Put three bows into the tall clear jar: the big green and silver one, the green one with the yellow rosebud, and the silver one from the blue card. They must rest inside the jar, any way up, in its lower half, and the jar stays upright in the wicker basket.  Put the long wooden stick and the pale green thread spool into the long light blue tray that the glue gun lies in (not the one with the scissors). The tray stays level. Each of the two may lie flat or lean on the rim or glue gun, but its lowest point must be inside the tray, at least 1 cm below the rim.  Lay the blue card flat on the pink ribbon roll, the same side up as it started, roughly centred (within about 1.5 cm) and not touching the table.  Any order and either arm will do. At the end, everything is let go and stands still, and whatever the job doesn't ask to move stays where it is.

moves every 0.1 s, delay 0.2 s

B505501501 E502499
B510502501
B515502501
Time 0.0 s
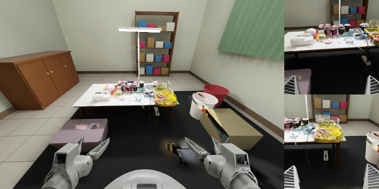C531 R572612328499535594600498501119e551566166 L440616327501536593600504497119e456566165 E500530

B518503501
B520504501
B521504501
B521505501
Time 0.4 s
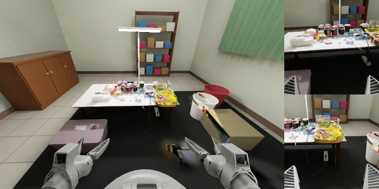C530 R568608332500535594600498501119e546561170 L437611332502536593600504496119e451562170 E500530

B521505501
B521505501
B521505501
B521505501
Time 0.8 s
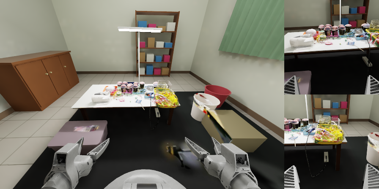C531 R572608330501535594600498500119e550562168 L441612330502536593600504496119e454562168 E500530

B521505501
B521505501
B522504501
B522504501
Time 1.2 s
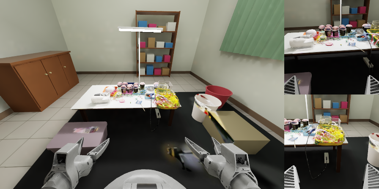C530 R571605334500535594600498501119e549559171 L439609334502536593600504496119e453559171 E500530

B522504501
B522505501
B521505501
B521505501
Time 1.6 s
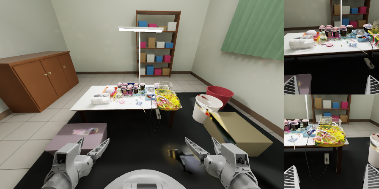C530 R573610330500535594600498501119e551563168 L441613330502536593600504496119e455563168 E500530

B521505501
B521505501
B521505500
B521505501
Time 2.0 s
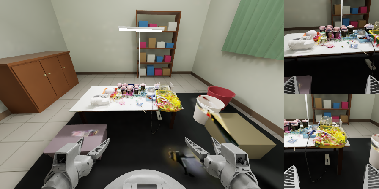C530 R571608333499535594600498502119e552561171 L440612331500536593600504498119e457562169 E500530

B521504501
B521504501
B521504501
B521505501
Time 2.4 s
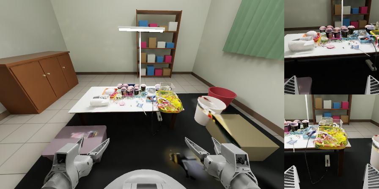C530 R573608331500535594600498501119e551561169 L441612331502536593600504496119e455562168 E500530

B522505501
B522505501
B522505501
B521505501
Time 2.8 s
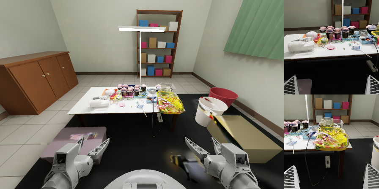C531 R574610328500535594600498501119e552564165 L443614327502536593600504496119e457564165 E500530

B521505501
B521505501
B521504501
B521504501
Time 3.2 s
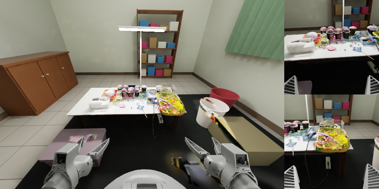C531 R574610330500535594600498501119e552564167 L443614329502536593600504496119e457564167 E500530

B521504501
B521505501
B522505501
B522505501
